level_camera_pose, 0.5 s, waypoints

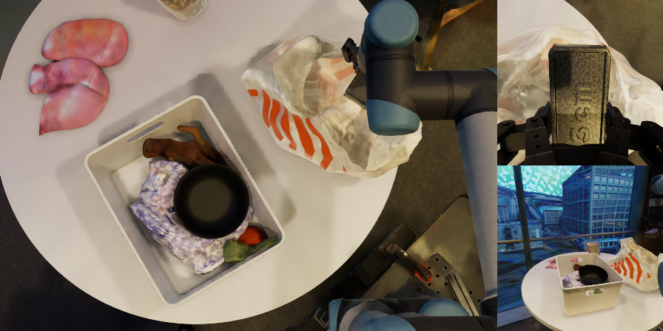R 234 1168 358, 9 100 3, 83 -6 -55, 47. Camera 1512, 0 99 15, 100 0 0
R558792340509600503583494445047

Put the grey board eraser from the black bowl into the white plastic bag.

R555837336508600500584493446006
